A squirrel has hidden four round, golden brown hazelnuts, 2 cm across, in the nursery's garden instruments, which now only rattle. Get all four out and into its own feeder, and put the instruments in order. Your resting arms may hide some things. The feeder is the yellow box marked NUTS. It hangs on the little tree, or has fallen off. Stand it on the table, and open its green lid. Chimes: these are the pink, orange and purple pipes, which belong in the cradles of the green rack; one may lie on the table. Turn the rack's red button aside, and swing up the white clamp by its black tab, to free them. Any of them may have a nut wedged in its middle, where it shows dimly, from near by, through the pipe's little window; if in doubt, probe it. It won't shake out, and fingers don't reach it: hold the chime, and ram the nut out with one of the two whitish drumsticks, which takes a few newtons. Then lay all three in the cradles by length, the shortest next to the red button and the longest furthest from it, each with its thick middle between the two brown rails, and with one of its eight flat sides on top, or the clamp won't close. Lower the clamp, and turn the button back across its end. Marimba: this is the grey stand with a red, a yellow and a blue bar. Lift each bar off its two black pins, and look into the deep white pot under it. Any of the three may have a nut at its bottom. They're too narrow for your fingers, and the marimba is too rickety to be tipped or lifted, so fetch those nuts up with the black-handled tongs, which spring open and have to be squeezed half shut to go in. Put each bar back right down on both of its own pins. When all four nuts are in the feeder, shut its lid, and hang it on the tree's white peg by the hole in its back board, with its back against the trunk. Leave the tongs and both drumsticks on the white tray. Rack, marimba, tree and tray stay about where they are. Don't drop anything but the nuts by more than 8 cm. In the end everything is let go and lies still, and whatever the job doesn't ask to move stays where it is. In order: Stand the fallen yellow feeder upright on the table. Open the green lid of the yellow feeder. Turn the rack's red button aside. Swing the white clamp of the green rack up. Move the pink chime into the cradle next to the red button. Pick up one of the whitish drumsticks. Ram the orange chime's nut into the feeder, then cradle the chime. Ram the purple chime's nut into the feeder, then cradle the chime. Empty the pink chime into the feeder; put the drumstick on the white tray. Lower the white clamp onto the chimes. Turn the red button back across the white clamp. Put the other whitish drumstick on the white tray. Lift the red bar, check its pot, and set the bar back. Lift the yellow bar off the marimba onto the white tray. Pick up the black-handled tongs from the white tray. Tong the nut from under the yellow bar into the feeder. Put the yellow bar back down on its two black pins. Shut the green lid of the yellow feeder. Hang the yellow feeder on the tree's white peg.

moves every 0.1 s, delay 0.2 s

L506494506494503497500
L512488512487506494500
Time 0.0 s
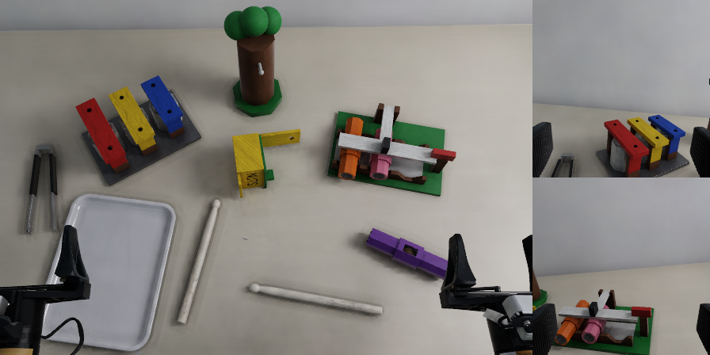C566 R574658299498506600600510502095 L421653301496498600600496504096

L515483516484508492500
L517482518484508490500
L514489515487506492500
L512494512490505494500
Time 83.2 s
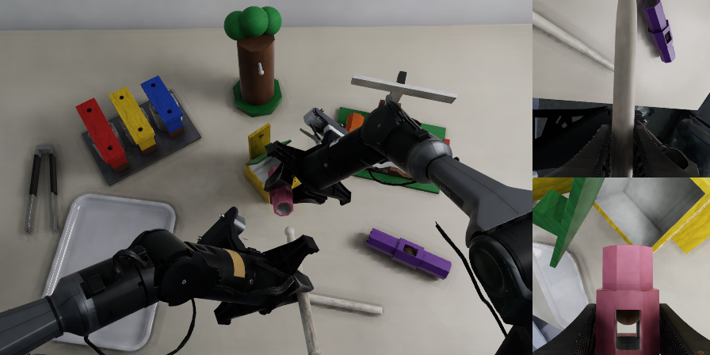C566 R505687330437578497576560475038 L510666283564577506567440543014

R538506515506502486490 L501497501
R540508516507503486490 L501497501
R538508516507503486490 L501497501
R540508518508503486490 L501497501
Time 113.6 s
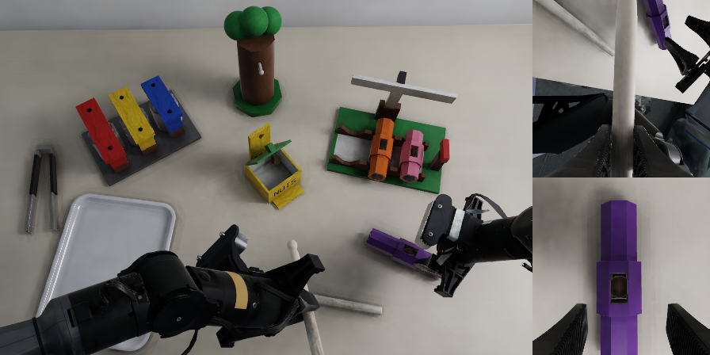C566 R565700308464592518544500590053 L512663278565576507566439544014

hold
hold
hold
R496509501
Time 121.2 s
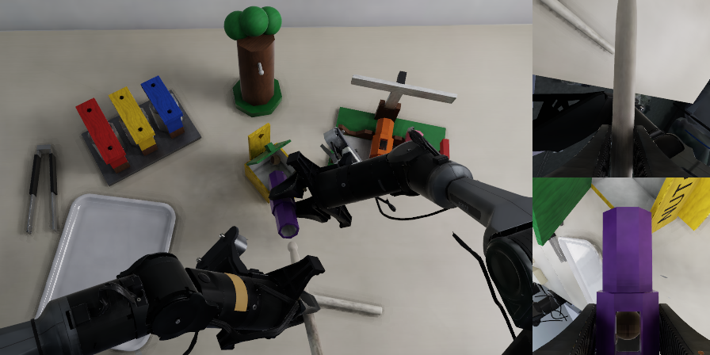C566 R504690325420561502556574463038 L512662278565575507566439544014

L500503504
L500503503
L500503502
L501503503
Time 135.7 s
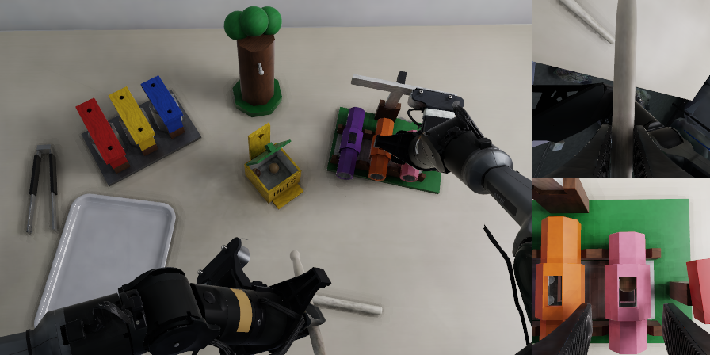C566 R566699352509591540597501476047 L513659274565576507566440545014

R503515507
R502511507
R502509507
R502508507
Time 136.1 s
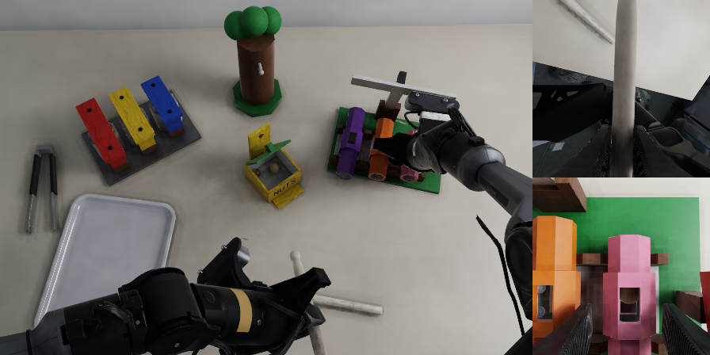C566 R566704353509592539597501477047 L513659274565576507566440545014

R502507507
R502506508
R502505508
R502503507
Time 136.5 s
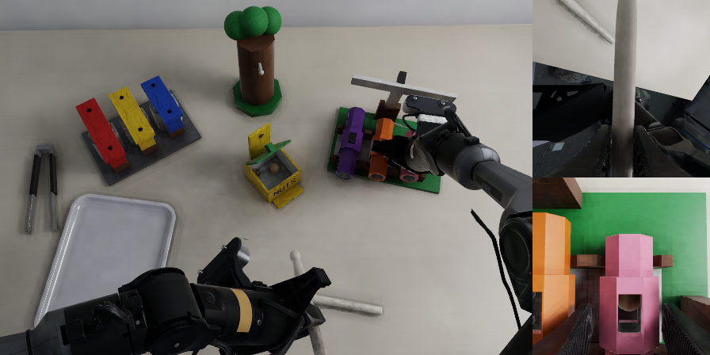C566 R567708354509592538597500477047 L513659274565576507566440545014

R502500507
R501498506
R501497506
R501497506
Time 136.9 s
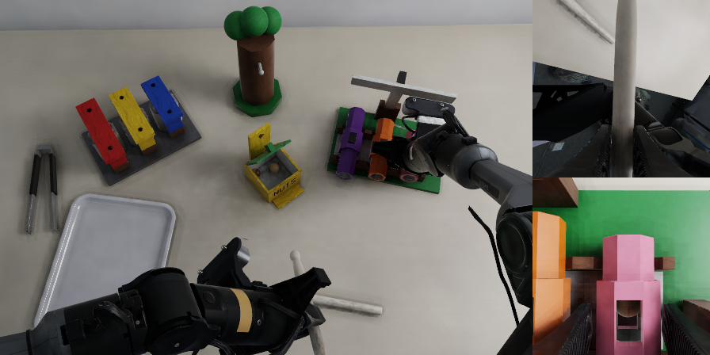C566 R567709354509592538597500477047 L513659274565576507566440545014

R501497506
R501498504
R500499502
hold
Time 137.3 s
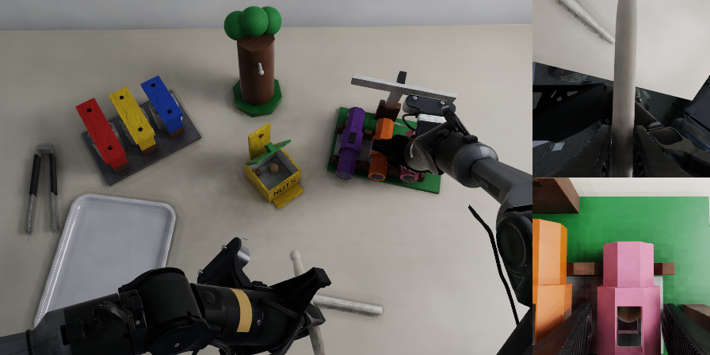C566 R567708355509592539597501476047 L513659274565576507566440545014

hold
hold
R500500500500500500481
R500500500500500500481
R500500500500500500491
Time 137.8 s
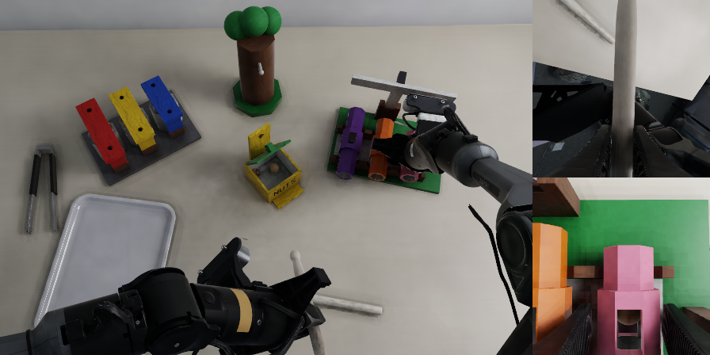C566 R567708355509591539597501476038 L513659274565576507566440545014

R500500500500500500491
R500500500500500500491
R500486500
R500472500
R488465495498500504490
R477463491497499508490
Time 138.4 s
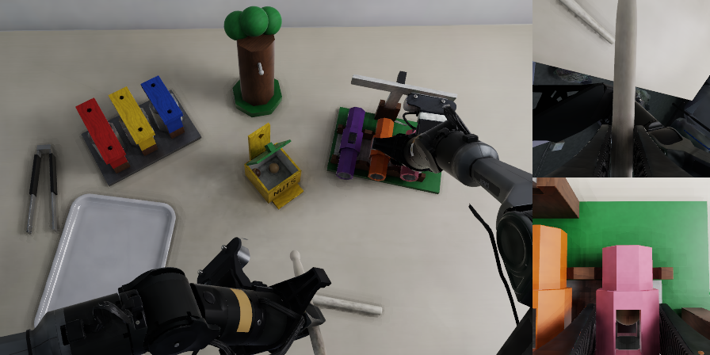C566 R567706356509591539597500477038 L513659274565576507566440545014

R479474491497499508490
R471483487496498510490
R465488484494498513490
R466489485494498513490
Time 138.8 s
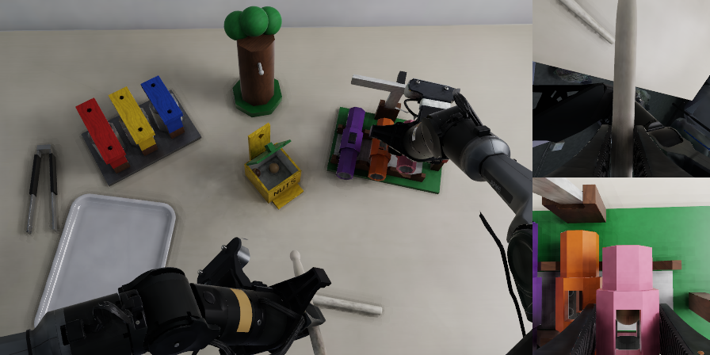C566 R562697354502593537597508476038 L513659274565576507566440545014

R462489484494498515490
R459489482494498517490
R465490484495498514490
R463490483494498515490
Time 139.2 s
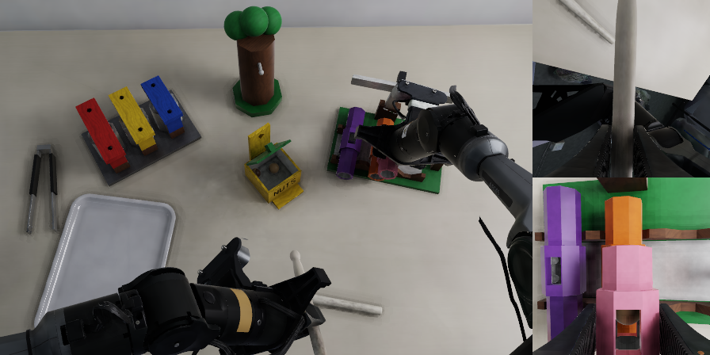C566 R551696350487594531595521476038 L513659274565576507566440545014

R460490480493498517490
R467491483494498514490
R463489482494497516490
R461490479493497517490
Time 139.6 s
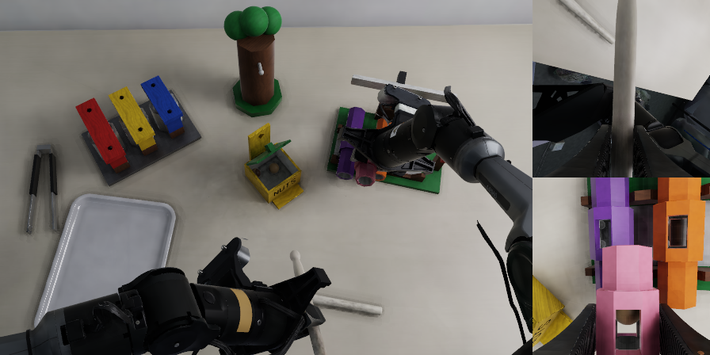C566 R539694345470592524590536474038 L513659274565576507566440545014

R467491482494497514490
R465491480493497516490
R463491477492497518490
R470493480493497514490
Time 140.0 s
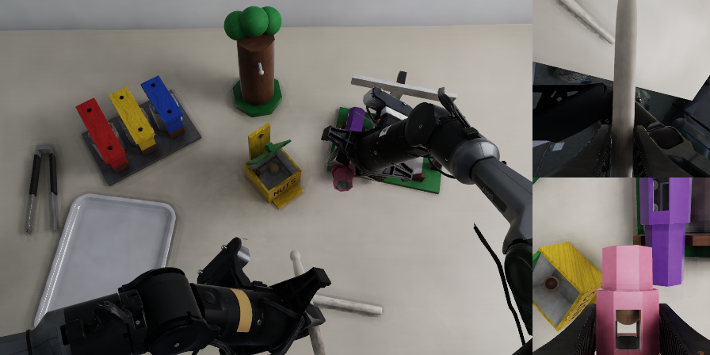C566 R530692342458588520584546473038 L513659274565576507566440545014

R467492478492497516490
R464492477491497518490
R459492473489497521490
R457491472489497522490
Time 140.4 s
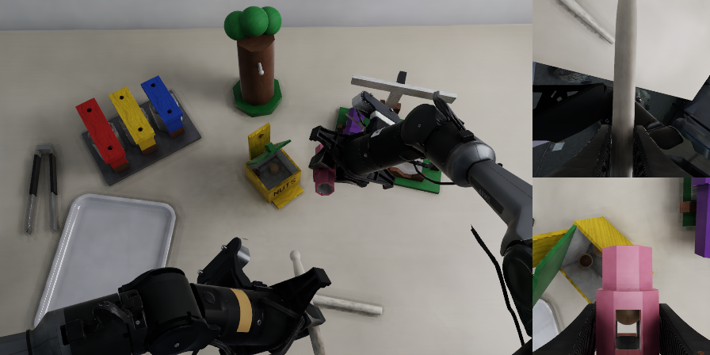C566 R520689339443581515576559471038 L513659274565576507566440545014

R458492473489497523490
R460493475489498524490
R471506483492498517490
R482518490495498511490
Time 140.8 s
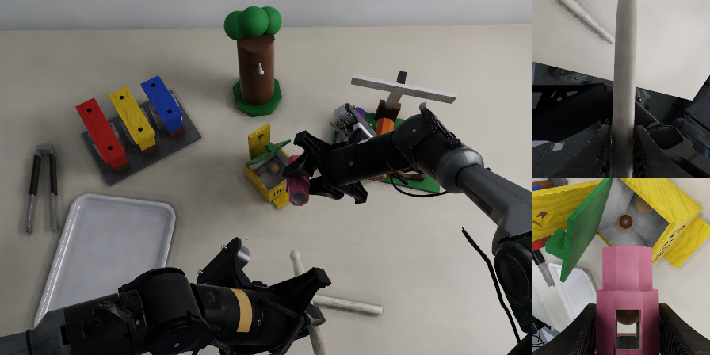C566 R508687332426567507561571465038 L513659274565576507566440545014

R491516494498498506490 L497507513
R495508494499498504490 L494514524
R496500494499499503490 L494517528
R497497494 L494520526
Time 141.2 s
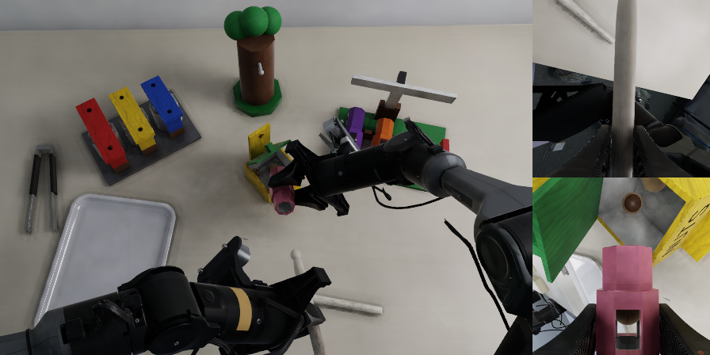C566 R504693331421561504556574463038 L512660276565575507566439544014

R497497494 L496518522
R497497495 L496516519500500500490
R497497496 L497514517
R498497497 L497512514
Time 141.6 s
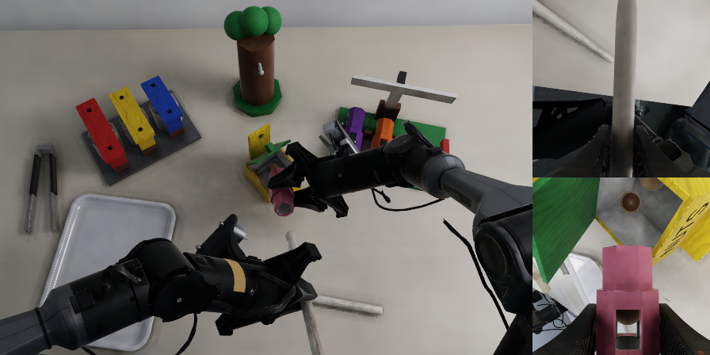C566 R504693331420560504555575462038 L511664283565575507566439544014

R499498498 L497510511
L497510510
L498510510
L498511510
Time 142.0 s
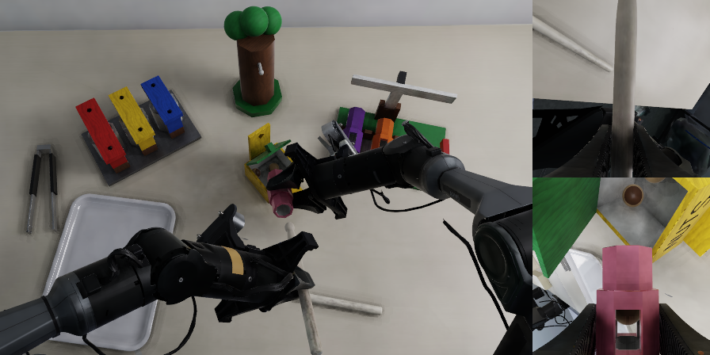C566 R503692330420560503554575462038 L511666287566575507566438543014

L497511510
L497509508
L498508505
L498507503
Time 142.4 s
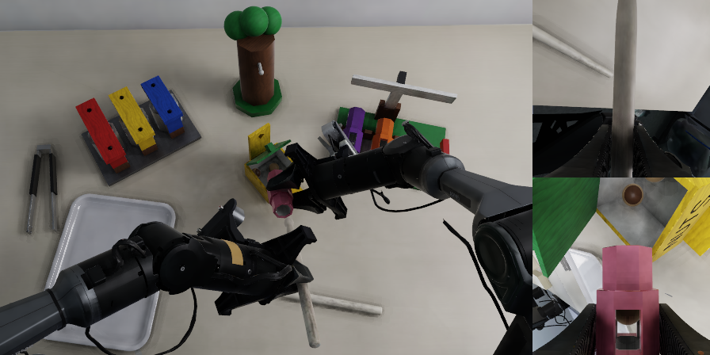C566 R503692330420560503554575462038 L510667289566575507566438543014

L498506503
L498506503
L498506503
L499505502
L499503501
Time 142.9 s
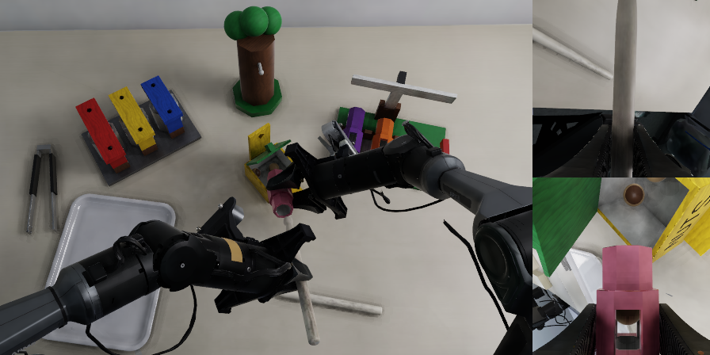C566 R503692330420560503554575462038 L510668289566575507566439543014

hold
hold
hold
hold
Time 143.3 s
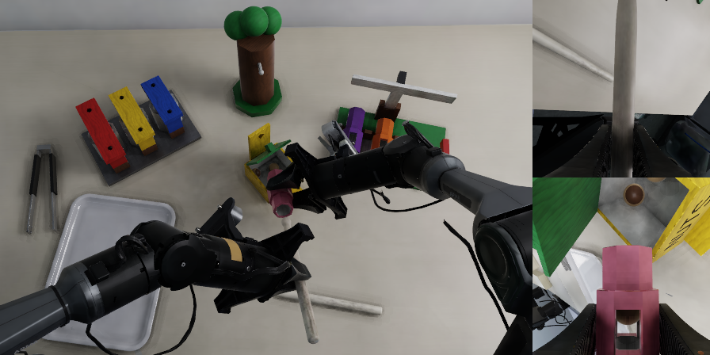C566 R503692330420560503554575462038 L510669290565575507566439544014

L499503504
L499505508499502499490
L498507511
L498507510
L498507508
L498508507
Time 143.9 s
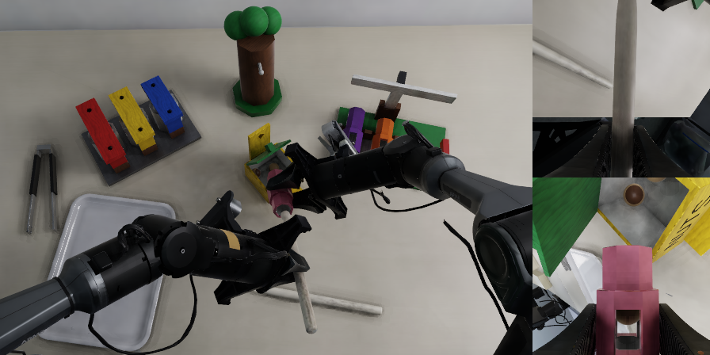C566 R503692330420560503554575462038 L509670294566574507565438544014

L498510511
L498511515
L498511516
L499508515
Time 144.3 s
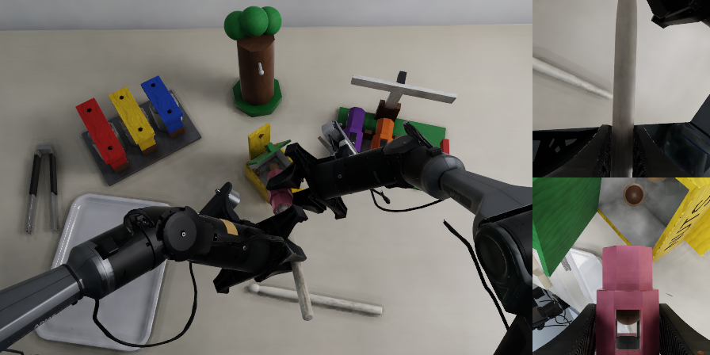C566 R503692330420560503554575462038 L508674299566575507565439544014

L501505513
L501503511
L501502510
L501503510
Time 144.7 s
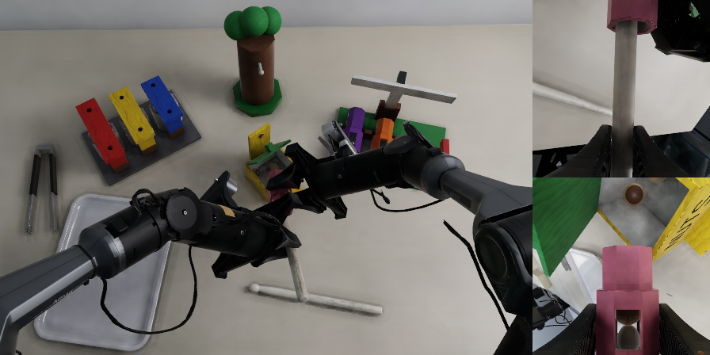C566 R503692330420560503554575462038 L507678305566575507565439545014

L501503510
L502503510
L502502510
L502502510
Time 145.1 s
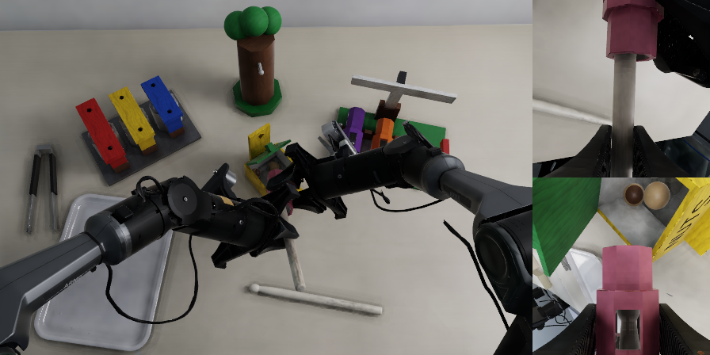C566 R503692330420560503554575462038 L507680309565575507566439545014

L502500505
L502498501
L503496498
L503496497
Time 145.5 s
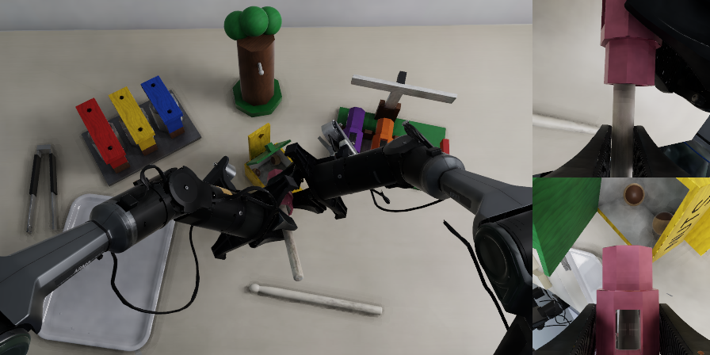C566 R503692330420560503554575462038 L506682312565575507566439545014

L505489485
L507483473
L507478465
L506478461
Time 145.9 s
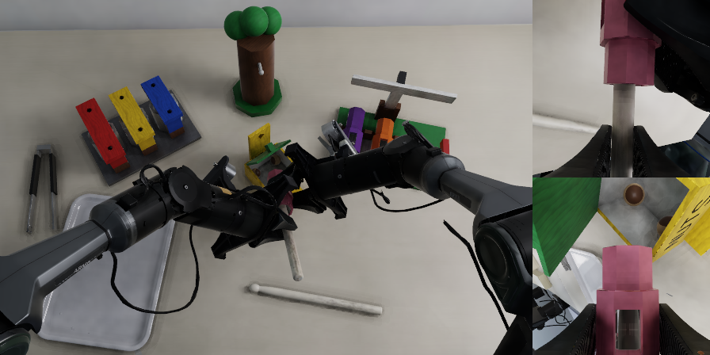C566 R503692330420559503554575462038 L508680308566575506565439544014

L504480464
L502483469
L502486475
L501491484
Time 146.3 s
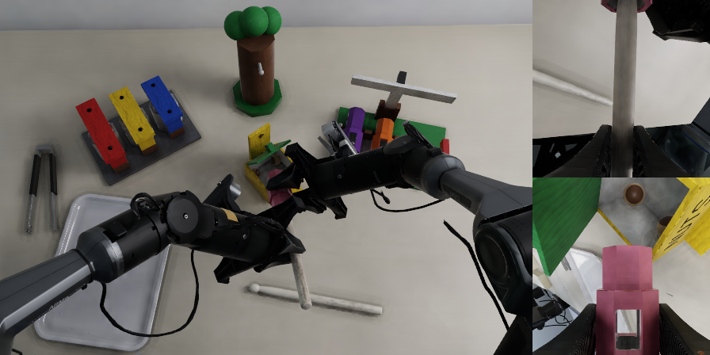C566 R503692330420560503554575462038 L509673297566575505566439545014

L501492487
L500493487
L500492487
L500493489
